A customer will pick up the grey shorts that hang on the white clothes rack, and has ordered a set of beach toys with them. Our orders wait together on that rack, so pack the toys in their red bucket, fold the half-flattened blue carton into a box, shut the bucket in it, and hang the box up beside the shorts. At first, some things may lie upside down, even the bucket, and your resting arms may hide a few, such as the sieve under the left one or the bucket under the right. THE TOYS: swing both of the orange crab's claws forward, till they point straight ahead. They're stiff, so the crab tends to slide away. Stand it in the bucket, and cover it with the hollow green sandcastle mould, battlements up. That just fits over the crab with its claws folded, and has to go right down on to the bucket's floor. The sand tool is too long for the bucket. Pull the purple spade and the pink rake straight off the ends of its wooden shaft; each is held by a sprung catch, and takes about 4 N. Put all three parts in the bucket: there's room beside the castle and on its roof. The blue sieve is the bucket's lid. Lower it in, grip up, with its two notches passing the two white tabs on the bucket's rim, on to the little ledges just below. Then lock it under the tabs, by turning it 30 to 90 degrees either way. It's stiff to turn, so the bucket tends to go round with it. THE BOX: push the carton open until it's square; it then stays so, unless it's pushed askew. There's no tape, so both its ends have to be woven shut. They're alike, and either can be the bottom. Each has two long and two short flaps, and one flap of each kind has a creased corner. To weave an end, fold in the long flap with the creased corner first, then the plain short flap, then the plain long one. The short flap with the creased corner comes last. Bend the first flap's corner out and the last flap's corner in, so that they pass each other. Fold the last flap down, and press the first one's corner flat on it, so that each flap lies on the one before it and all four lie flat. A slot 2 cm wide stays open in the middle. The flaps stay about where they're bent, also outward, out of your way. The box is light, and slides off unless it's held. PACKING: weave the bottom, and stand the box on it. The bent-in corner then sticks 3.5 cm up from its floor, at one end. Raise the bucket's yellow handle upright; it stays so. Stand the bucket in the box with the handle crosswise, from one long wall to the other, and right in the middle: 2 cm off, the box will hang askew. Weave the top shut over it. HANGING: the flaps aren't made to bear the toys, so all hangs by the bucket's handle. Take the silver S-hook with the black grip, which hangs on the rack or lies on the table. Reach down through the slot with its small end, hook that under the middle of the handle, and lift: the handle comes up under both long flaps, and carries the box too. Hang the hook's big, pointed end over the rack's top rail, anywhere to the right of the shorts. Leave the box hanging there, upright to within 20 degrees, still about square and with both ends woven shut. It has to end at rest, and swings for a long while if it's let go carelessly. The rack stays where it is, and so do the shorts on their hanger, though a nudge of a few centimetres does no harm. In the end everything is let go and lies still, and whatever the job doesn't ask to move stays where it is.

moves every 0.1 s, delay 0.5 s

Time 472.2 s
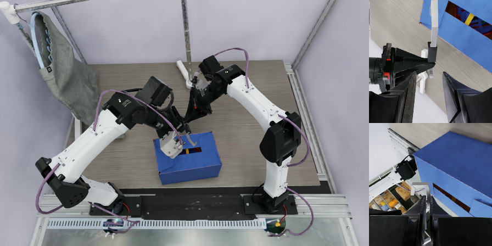C560 R496682361431570485571570501005 L492668347562578506430558459036

hold
hold
L504506502502497499500
L507512504504495498500
